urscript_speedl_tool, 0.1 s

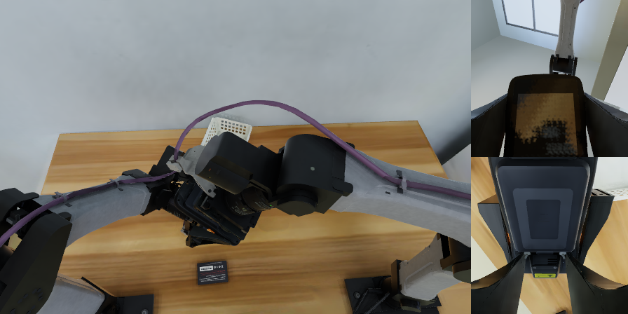R 8 514 185, -45 87 19, 43 3 90, 43. L 17 545 180, 90 11 -43, 43 2 90, 75. Camera 742, 3 85 53, 100 -4 0

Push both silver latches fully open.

speedl(in_tool([0.000, 0.000, 0.000, 0.00, 0.00, 0.00]), a=5) # right
rq_move(135) # right
speedl(in_tool([0.000, 0.000, 0.000, 0.00, 0.00, 0.00]), a=5) # left
rq_move(156) # left
